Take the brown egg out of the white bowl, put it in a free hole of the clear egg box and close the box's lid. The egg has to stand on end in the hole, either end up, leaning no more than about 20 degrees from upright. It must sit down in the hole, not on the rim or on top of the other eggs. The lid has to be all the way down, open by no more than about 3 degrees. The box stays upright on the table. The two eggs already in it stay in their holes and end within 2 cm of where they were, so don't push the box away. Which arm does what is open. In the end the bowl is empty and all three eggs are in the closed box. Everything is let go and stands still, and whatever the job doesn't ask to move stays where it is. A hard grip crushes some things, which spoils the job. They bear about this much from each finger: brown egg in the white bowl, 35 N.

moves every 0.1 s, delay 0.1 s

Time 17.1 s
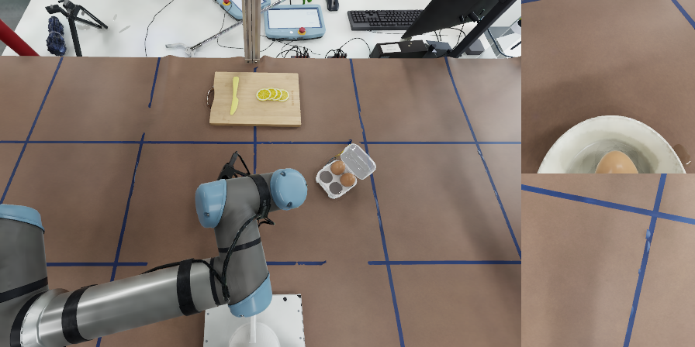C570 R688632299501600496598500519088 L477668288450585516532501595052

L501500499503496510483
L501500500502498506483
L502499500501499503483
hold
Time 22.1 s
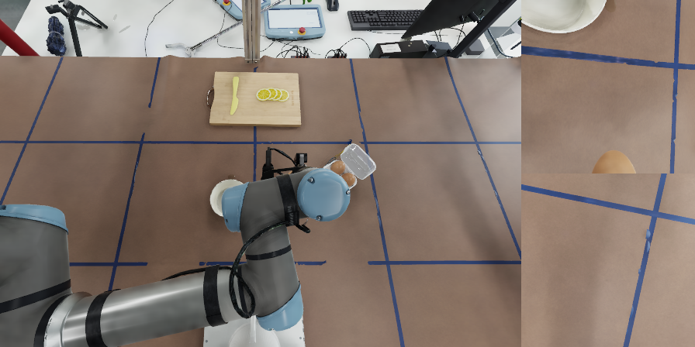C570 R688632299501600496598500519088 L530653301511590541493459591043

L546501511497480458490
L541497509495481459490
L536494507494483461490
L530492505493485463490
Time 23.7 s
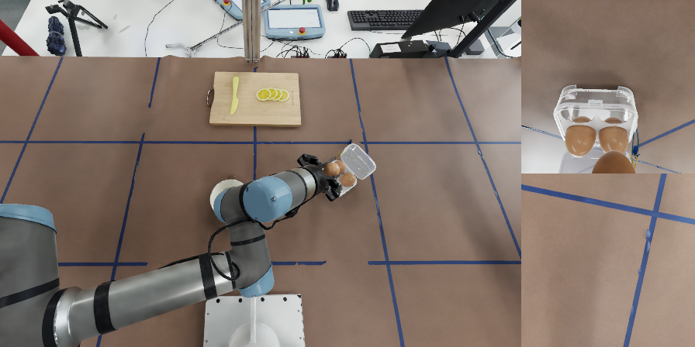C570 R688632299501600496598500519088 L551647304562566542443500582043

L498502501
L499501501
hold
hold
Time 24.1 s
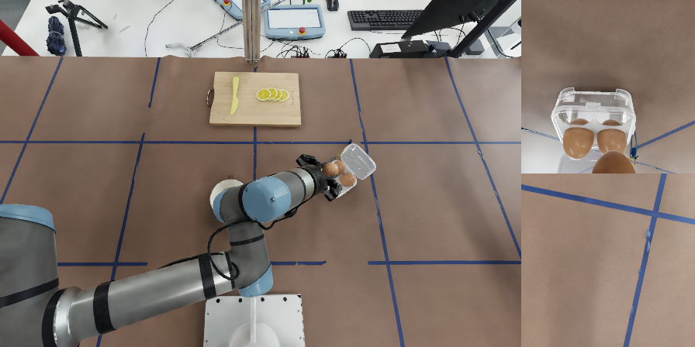C570 R688632299501600496598500519088 L550648304562566543443500582043

hold
L502503502
L503507502
L505511503500501500490
L508511504
L509512504
L509513504500502499490
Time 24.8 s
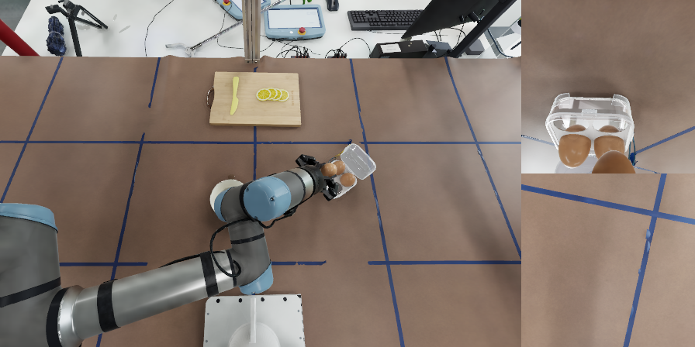C570 R688632299501600496598500519088 L551652305561567542444499583043

L509513504
L509513504
L509513504
L509513504
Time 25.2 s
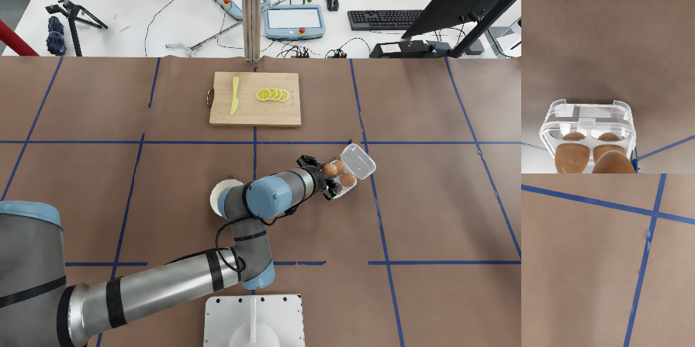C570 R688632299501600496598500519088 L552655306562566542444500583043

L508513503500501500490
L507513502
L505514501
L504514500
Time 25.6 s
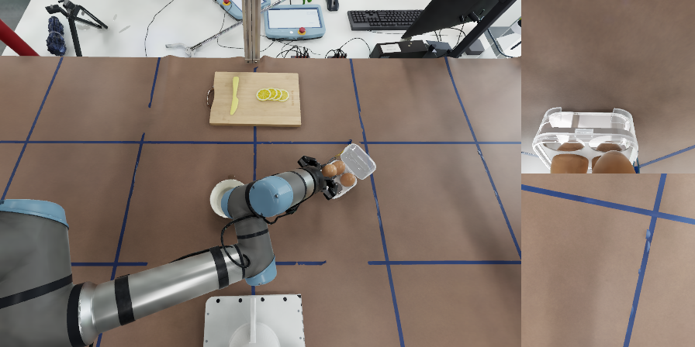C570 R688632299501600496598500519088 L553659307562567542445499583043

L504513500
L504511499
L504509498
L504507497
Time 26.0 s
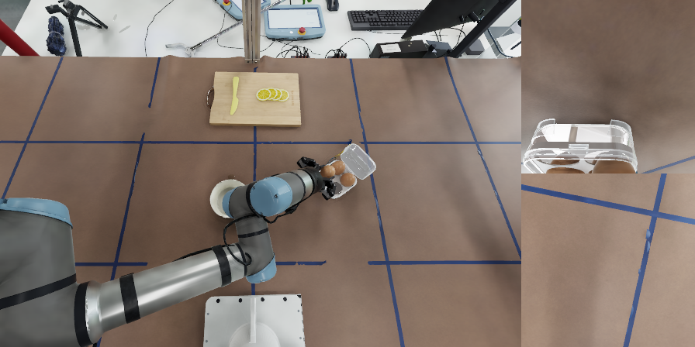C570 R688632299501600496598500519088 L553663308562567542445499583043

L504504497
L503503497
L503502497
L503501497
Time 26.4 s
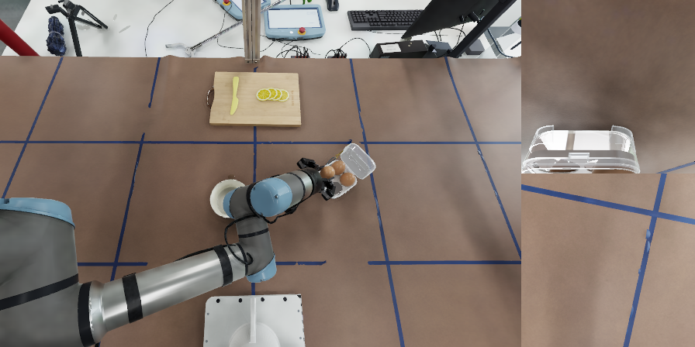C570 R688632299501600496598500519088 L553664308562567541445499583043

L503500497500501499514
L503499497500501499510
L503499497500501499510
L503499497500501500510
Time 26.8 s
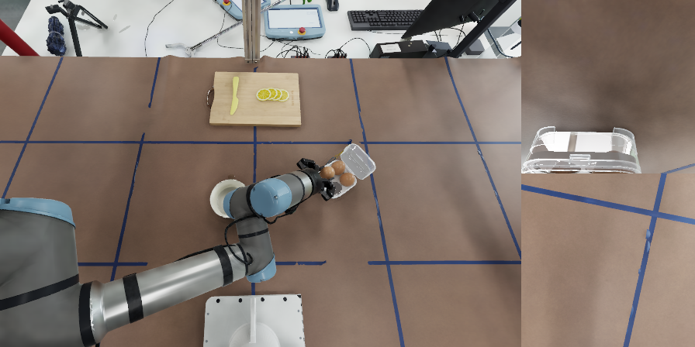C570 R688632299501600496598500519088 L554664308562566541445499584044

L502499498500500500508
hold
hold
hold
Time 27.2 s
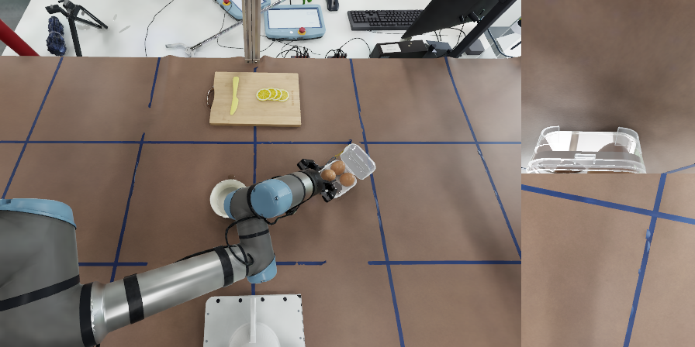C570 R688632299501600496598500519088 L554664307563566541446500584052

hold
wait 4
L499493500
L499485500
L500472501
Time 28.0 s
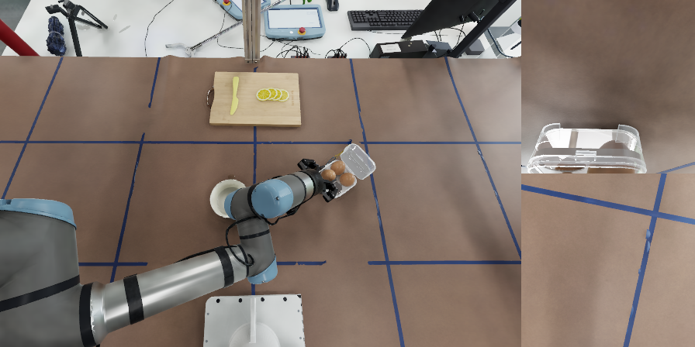C570 R688632299501600496598500519088 L555663307563566541445500584052

L501462502
L505452504
L509446505
L514444505
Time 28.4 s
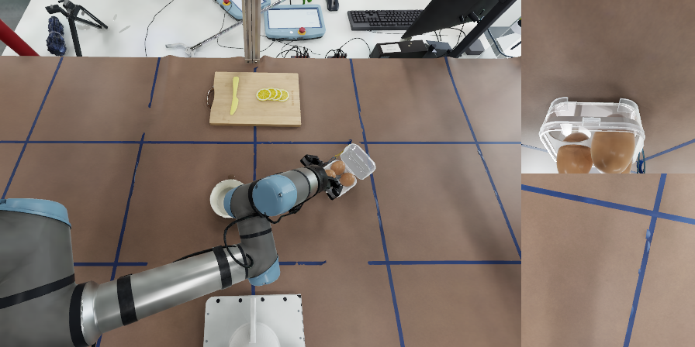C570 R688632299501600496598500519088 L556653307563566541445500584052

L517444506
L517449506
L519453506
L514466505
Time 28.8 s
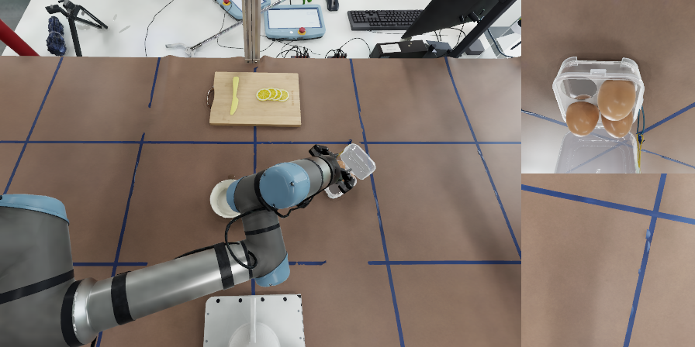C570 R688632299501600496598500519088 L560641308562566541445499584052

L510478504
L506487503
L503493502
L502495502
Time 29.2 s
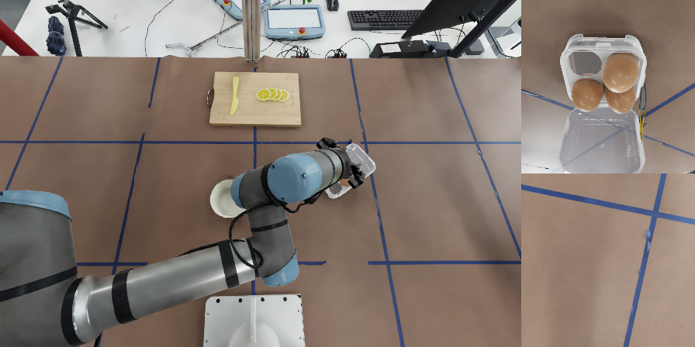C570 R688632299501600496598500519088 L562636309562566541445499584052

L501497501
L500498501
L500498501
hold
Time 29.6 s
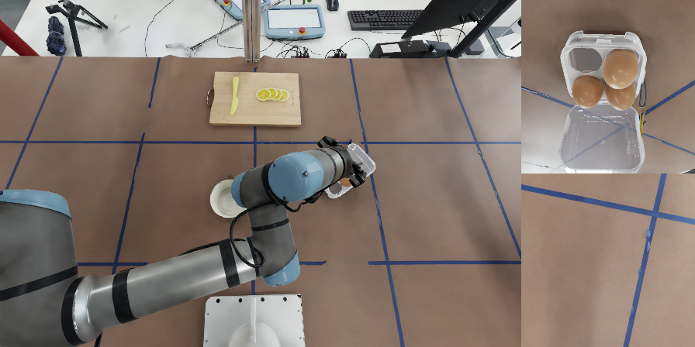C570 R688632299501600496598500519088 L562635309562566541445499584052

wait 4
L504501502
L509501504
L513501506
L516501508
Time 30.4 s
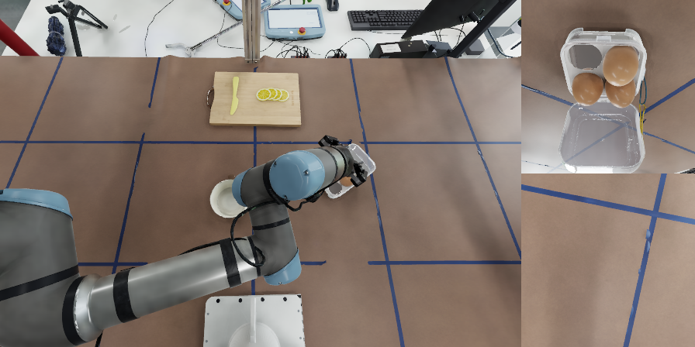C570 R688632299501600496598500519088 L564635310562566541445499584052

L517501509
L518501509
L518501509
L518501509
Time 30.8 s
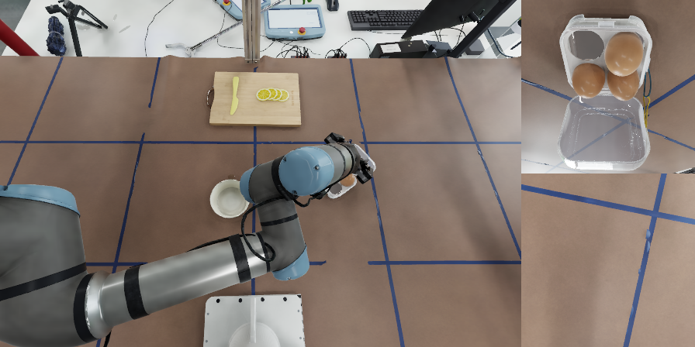C570 R688632299501600496598500519088 L568635312562566541445499584052

L518501509
L518500509
L518500509
L519500509
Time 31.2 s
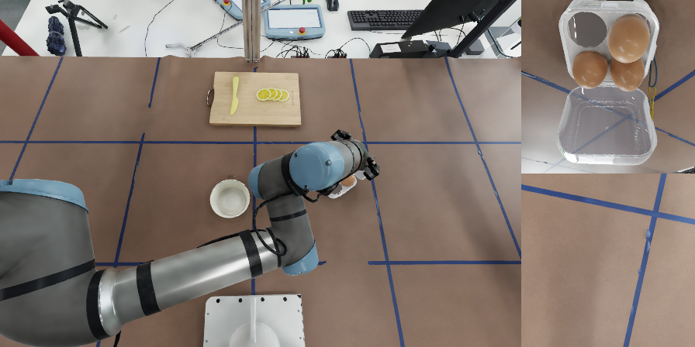C570 R688632299501600496598500519088 L572635314562566541445499584052

L518501509
L518502509
L517505509
L515507509
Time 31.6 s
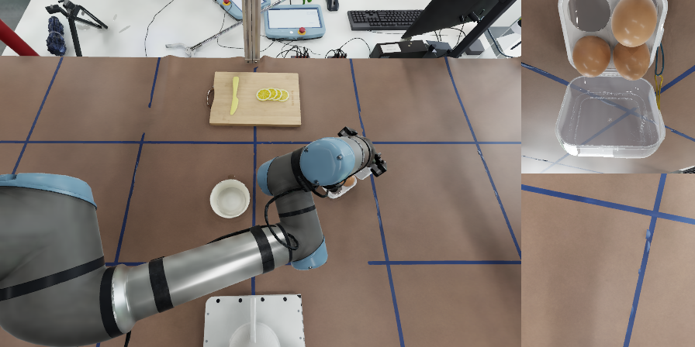C570 R688632299501600496598500519088 L577635316562566541445499584052

L514510509
L513512508
L512514508
L512514508
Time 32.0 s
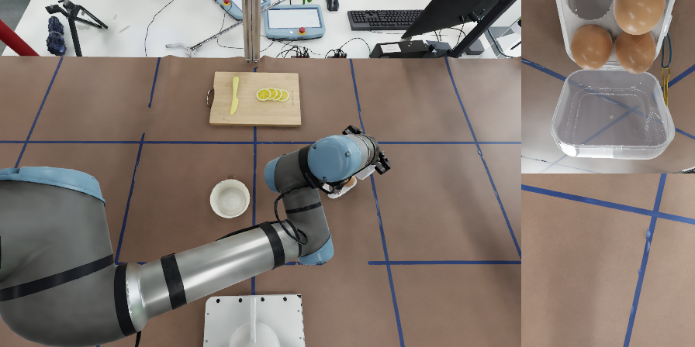C570 R688632299501600496598500519088 L580638318562566541445499584052

L508513506
L505512504
L499510500
L494508496
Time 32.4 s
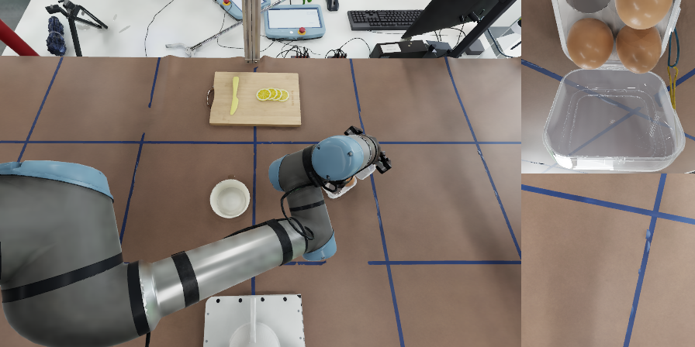C570 R688632299501600496598500519088 L582640319562566541445499584052

L489505493
L486505490
L483506488
L482505487
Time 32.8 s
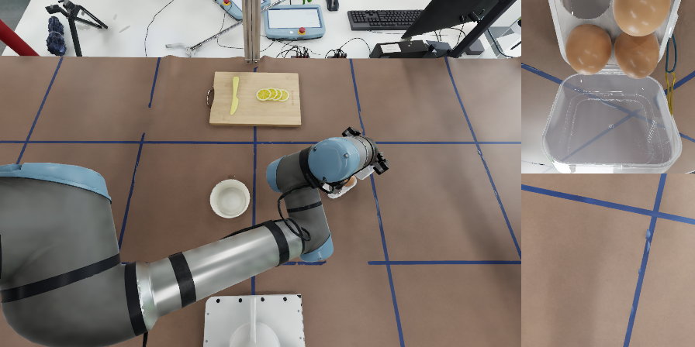C570 R688632299501600496598500519088 L579640318563566541445499584052

L482505487
L481505487
L481505486
L481505486
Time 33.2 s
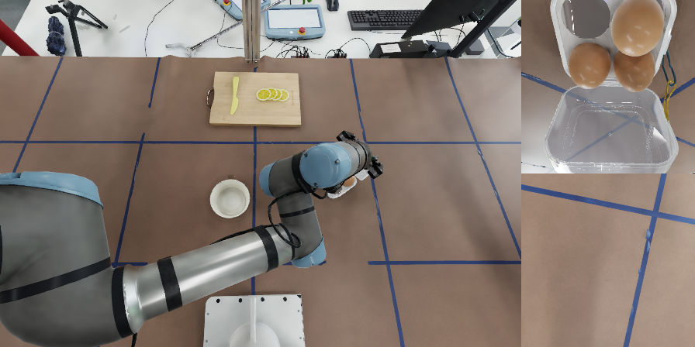C570 R688632299501600496598500519088 L575641315563566541445499584052

L481506487
L482507487
L482507487
L482507487
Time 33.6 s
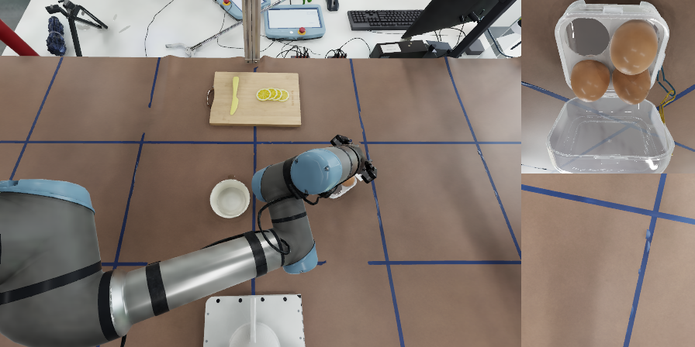C570 R688632299501600496598500519088 L571641312563566541445499584052

L482504487
L483502487
L482495487
L481489486
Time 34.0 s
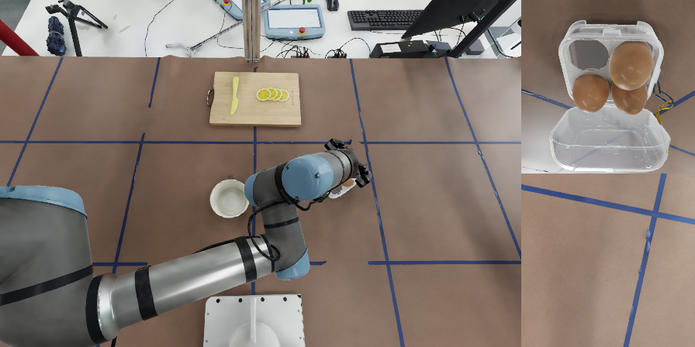C570 R688632299501600496598500519088 L567641310563566541445499584052

L477480484
L474473482
L471467480
L469464479
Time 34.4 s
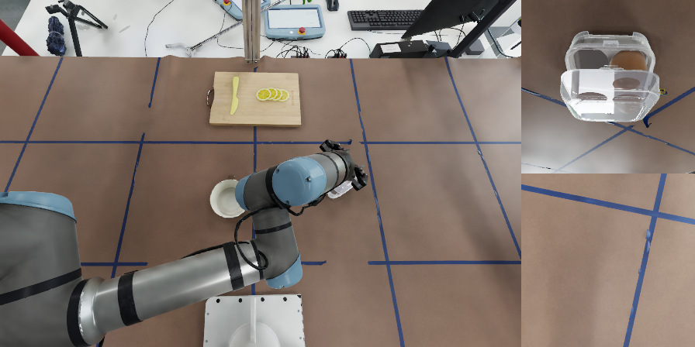C570 R688632299501600496598500519087 L561634306563566541445499584052

L472468481
L476472483
L481480487
L486486490
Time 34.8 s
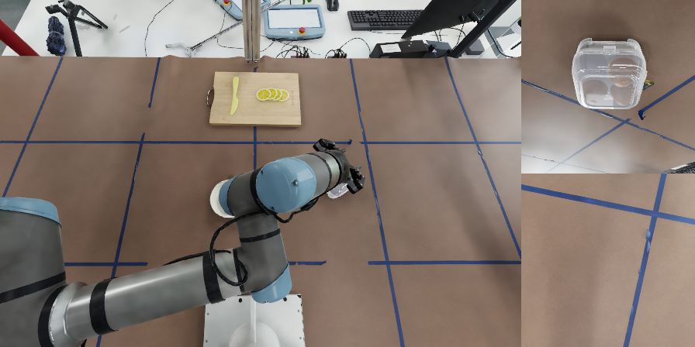C570 R688632299501600496598500519087 L556627303563566541445499584052

L491493493
L494497495
L496500497
L498502498
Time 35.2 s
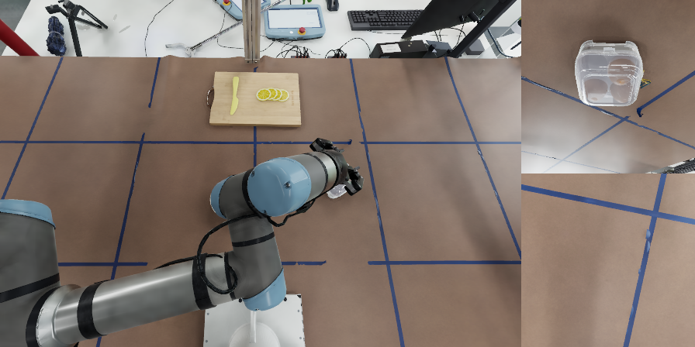C570 R688632299501600496598500519087 L554624302563566541445499584052

L498503498
L499503498
L499503498
L499503499
L499502499
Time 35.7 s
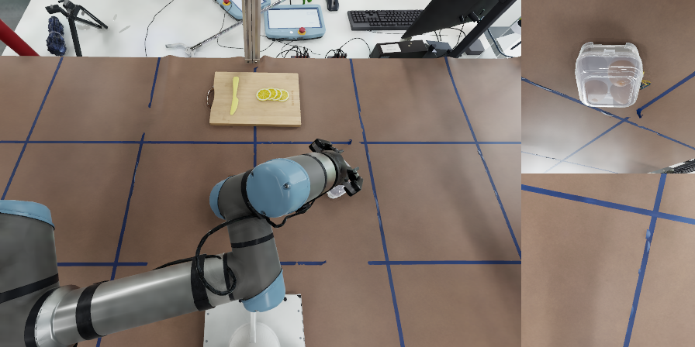C570 R688632299501600496598500519087 L554625301562566541445499584052

hold
hold
hold
hold
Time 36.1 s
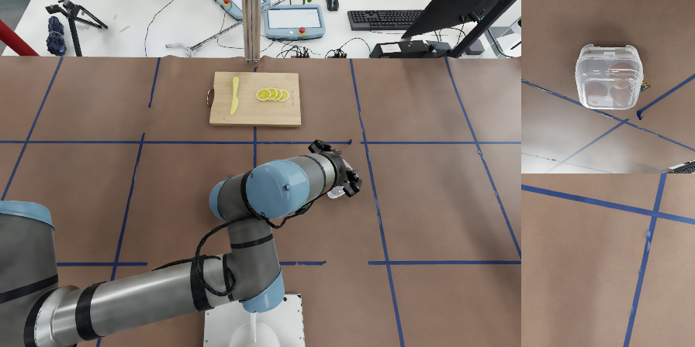C570 R688632299501600496598500519087 L554625301562566541445499584052

hold
hold
hold
hold
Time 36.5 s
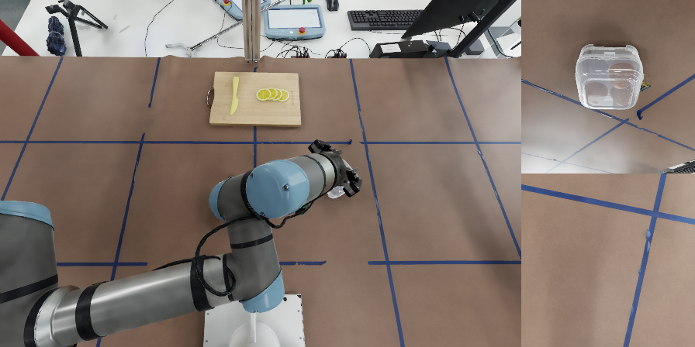C570 R688632299501600496598500519087 L554625301562566541445499584052

hold
hold
hold
hold
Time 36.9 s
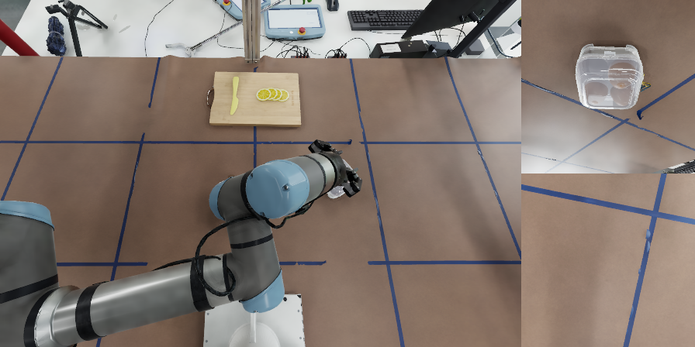C570 R688632299501600496598500519087 L554625301562566541445499584052

hold
hold
hold
hold
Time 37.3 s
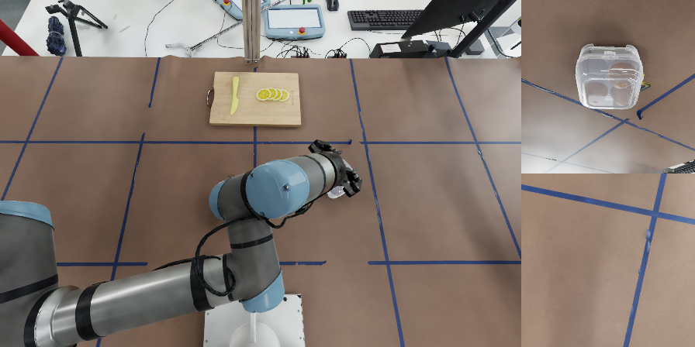C570 R688632299501600496598500519087 L554625301562566541445499584052

done
